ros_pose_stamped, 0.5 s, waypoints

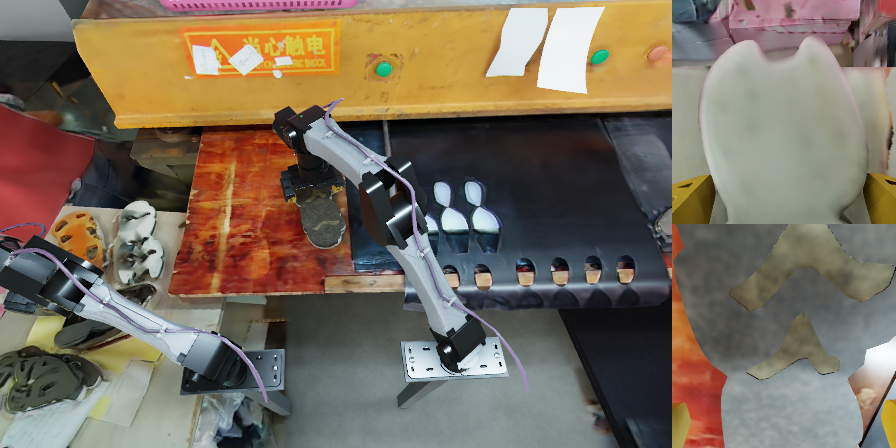R 402 50 194, 6 1 -100, 22 -98 0, 93. L 244 798 49, 11 60 -79, 99 -14 3, 72. Camera -154 4 970, 51 -1 -86, -5 -100 -2
right_pose: {position: {x: 0.4023, y: 0.0496, z: 0.1942}, orientation: {x: -0.993, y: -0.110, z: -0.030, w: 0.004}}
right_gripper: {position: 0.0926}
left_pose: {position: {x: 0.2437, y: 0.7981, z: 0.0491}, orientation: {x: -0.710, y: -0.626, z: -0.251, w: 0.202}}
left_gripper: {position: 0.0717}

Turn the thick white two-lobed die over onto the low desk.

right_pose: {position: {x: 0.3979, y: 0.0468, z: 0.1915}, orientation: {x: -0.994, y: -0.107, z: -0.019, w: -0.003}}
right_gripper: {position: 0.0930}
left_pose: {position: {x: 0.2427, y: 0.7960, z: 0.0474}, orientation: {x: -0.713, y: -0.626, z: -0.245, w: 0.200}}
left_gripper: {position: 0.0301}
